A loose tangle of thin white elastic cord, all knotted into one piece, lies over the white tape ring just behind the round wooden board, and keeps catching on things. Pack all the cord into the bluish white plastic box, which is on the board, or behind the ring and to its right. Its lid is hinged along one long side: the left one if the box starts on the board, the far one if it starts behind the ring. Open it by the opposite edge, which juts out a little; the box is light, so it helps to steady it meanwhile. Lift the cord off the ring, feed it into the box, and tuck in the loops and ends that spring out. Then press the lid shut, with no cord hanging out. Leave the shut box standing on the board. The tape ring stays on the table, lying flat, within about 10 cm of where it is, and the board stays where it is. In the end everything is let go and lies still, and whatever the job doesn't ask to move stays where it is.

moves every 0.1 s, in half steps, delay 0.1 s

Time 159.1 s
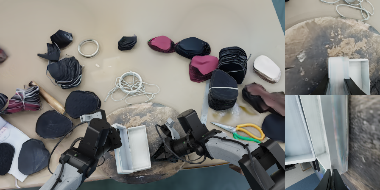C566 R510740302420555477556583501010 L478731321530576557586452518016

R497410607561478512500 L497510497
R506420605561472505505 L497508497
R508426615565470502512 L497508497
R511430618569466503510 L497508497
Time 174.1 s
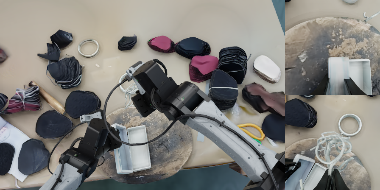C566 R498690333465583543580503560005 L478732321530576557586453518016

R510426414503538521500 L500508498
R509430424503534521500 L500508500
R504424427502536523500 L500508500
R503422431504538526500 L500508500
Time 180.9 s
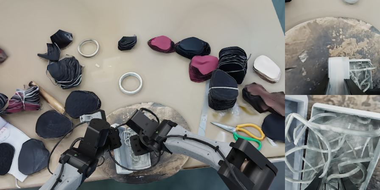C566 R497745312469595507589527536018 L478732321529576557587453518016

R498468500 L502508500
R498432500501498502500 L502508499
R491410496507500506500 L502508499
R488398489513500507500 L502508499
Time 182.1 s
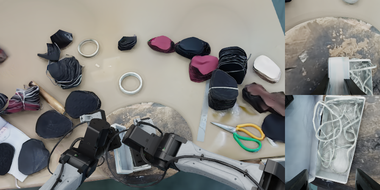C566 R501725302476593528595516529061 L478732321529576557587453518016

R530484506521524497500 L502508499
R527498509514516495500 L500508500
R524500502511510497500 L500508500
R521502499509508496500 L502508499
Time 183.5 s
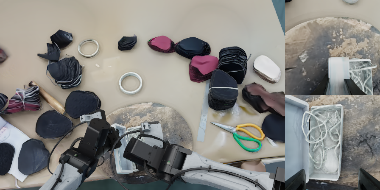C566 R506723303482590539597511520064 L478732321529577557587454518016

R570464526499504498500 L526486511495500528490
R556474525 L524488510499500520490
R555476518497500495500 L522490512499498520490
R562478516496498493500 L522490510498498522490
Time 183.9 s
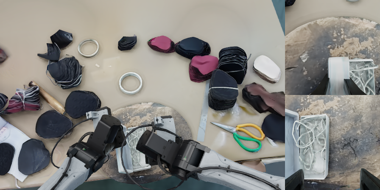C566 R515717306483589541598511516066 L480730322518582554593467519016

R569470520497498495500 L524488510498496524490
R564458523500498498508 L524490510498496522490
R560452524502496500508 L526490511496496522490
R553446526502496500505 L526490511496496522490
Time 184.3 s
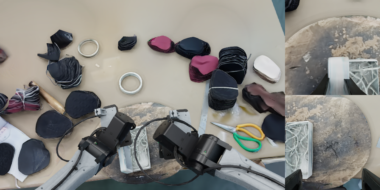C566 R527710310486589543599509513073 L481729322505586552597484518016

R534454521501494502500 L524492510500496515490
R536450522503494503505 L524492510500494515490
R548448523 L526492511499494518490
R560442526502496500500 L531492514499494520490
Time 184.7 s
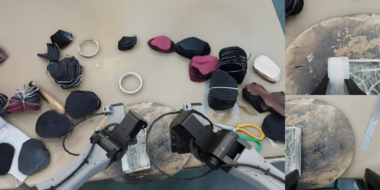C566 R537705313489589544599507512078 L483729322492587549598498519016

R560440526504496501505 L533492515501496521490
R558442525504494501505 L538492514501496519490
R558444523504494501500 L540490514502496517490
R560442526504492501500 L544490515504496516490
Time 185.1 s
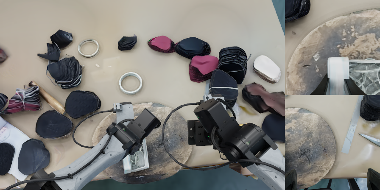C566 R549698317492588546600505509082 L484730322476586544597518517016

R560442524504492501500 L547486518505496514490
R558444523502490500500 L550478521507496512490
R558446525502490499508 L553474526512494511490
R559448528502490499508 L555472528514496512490
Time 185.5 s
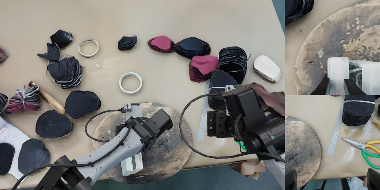C566 R562690320495588548600503506086 L485732322461584539592536514016

R555454528500490498500 L553474528515496512490
R555458528498488500505 L550476529515496512490
R557456529500488500505 L550478529516496510490
R557454529502488500500 L550480529516496510490
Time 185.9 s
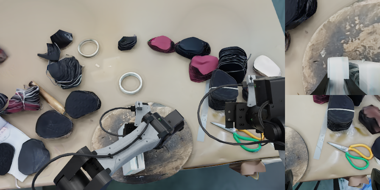C566 R575683324499588548600500503093 L488732322448578536585551511016

R557452529504488501505 L556484525518496501525
R558452531504488501505 L561488522518494492525
R558454531504488501500 L562490516518494486516
R533468525501488502500 L570488518516490469506
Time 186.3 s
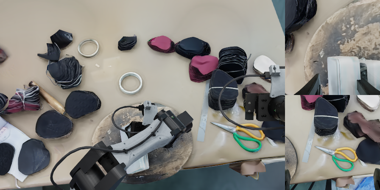C566 R587676327502587549600497502097 L492733323443574535582557511040

R508482517501488502500 L576488519512486452506
R495490511501488504500 L571496514506482444500
R496490509503492505500 L561504505498480442500
R496490509502494507500 L558502498498482444500
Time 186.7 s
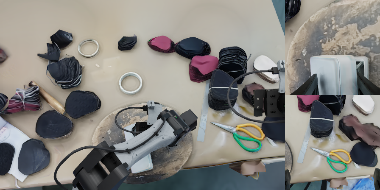C566 R588675328501587549600496505097 L499737323455583532589543514045

R496492509500496506500 L555502495498484444500
R496494507500496506500 L549502494500486452495
R499498506 L545504495500488459495
L545506493499490465500
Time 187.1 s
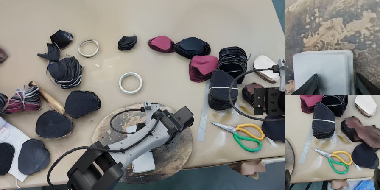C566 R588674329498587550600499507097 L501739323467589530594529517042

L543516492497492470500
L541522492497492472500
L539528491494492474500
L539530491494492476500
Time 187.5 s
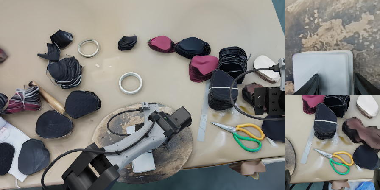C566 R588674329497587550600499508097 L501739323470590532595526518042

R499504498 L539530491491492477500
R497508497499500498500 L540530490491494477500
R493512494496500499500 L542530490491494479500
R494514492 L544530491491494479500
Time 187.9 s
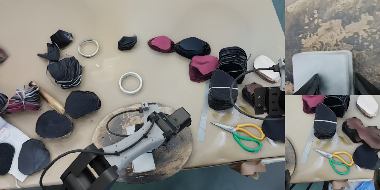C566 R588674329497587550600499508097 L501739323470590533595525518042

R496514493 L544530491491494479500
R496514493 L544530491491494479500
R496516493 L544530491491494479500
R496514493 L544530491491494479500
R496508493 L544530491491494479500
R499502496 L544530491491494479500
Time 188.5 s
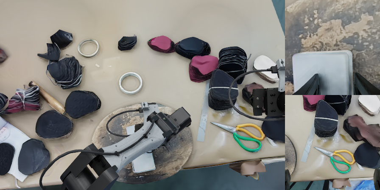C566 R587676329496588548600500508097 L501739323470590533595525518042

L544530491491494479500
L543530492491494479500
L544530491491494479500
L544530491491494479500
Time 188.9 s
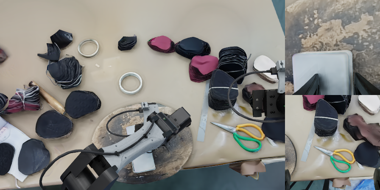C566 R587676328497588548600499508097 L501739323470590533595525518042

L544530491491494479500
L544530491491494479500
L543482494491496477500
L542434498494496476500
L512416495492496475509
L477402500498498475510
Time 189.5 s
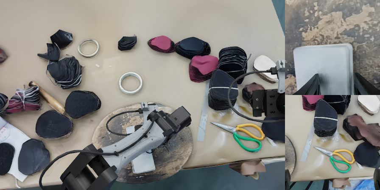C566 R587676328497587548600499507097 L501737320471593525595525516045

L447394507505500472517
L430388507509502471513
L426396506509504473518
L425404503506506477513
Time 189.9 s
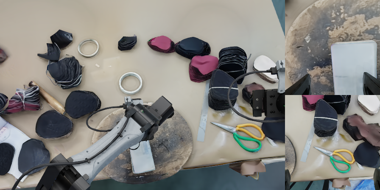C566 R587676328497587548600499507097 L487723319479595523597517517068

L425408503506508477518
L426408506508508475512
L428406506510510476518
L428404506510510476513
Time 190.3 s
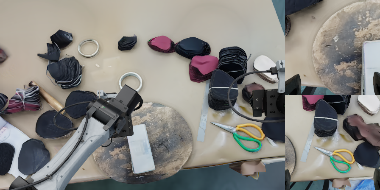C566 R587676328497587548600499507097 L470711318486597521598510516092

L461428509511510480506
L496446515515508483500
L520456520516508486500
L520458520516502487500
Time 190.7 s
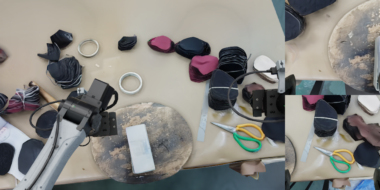C566 R587676328497587548600499507097 L463708316491598518599508511097

L517458521518498488500
L515458522518496488500
L514462518515496489500
L509472513512496493500
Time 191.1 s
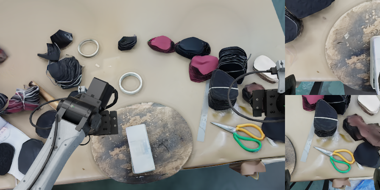C566 R587676328497587548600499507097 L465704318494597522599504510097

L506484508507496496500
L503494503
hold
hold
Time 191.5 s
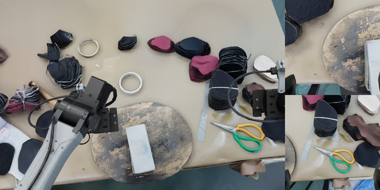C566 R587676328497587548600499507097 L465703319495597525599502512097

hold
hold
hold
hold
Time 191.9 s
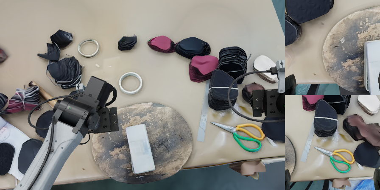C566 R587676328497587548600499507097 L465702319495597525599502513097

hold
hold
hold
hold
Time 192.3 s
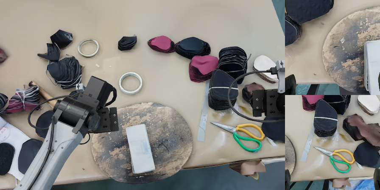C566 R587676328497587548600499507097 L465702319495597525599502513097

hold
hold
hold
hold
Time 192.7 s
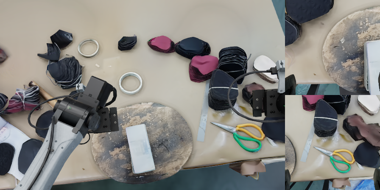C566 R587676328497587548600499507097 L465702319495597525599502513097

done
